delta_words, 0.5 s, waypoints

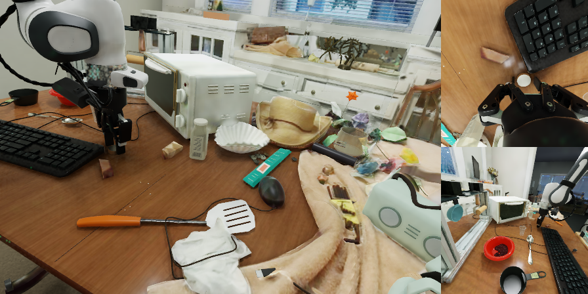R -240 337 608, 0 100 0, -73 0 68, 56. Camera 352, 5 45 89, 99 -11 0

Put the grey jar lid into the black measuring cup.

R up 2 tipaway 0 close 56
